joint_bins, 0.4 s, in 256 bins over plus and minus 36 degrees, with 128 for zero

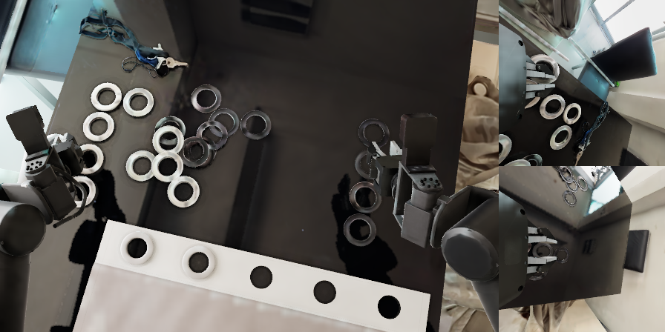R joints -21 -44 29 -114 -76 54 -39, 486 -185 126, 64 18 -75, 27 -96 0, 30. L joints 14 19 19 -115 52 52 41, 387 438 43, 56 35 -74, 53 -85 0, 13. Camera 185 3 968, 25 6 -97, 22 -98 0

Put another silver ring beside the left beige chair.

128 128 128 128 128 128 128 72 128 128 127 128 128 128 128 0
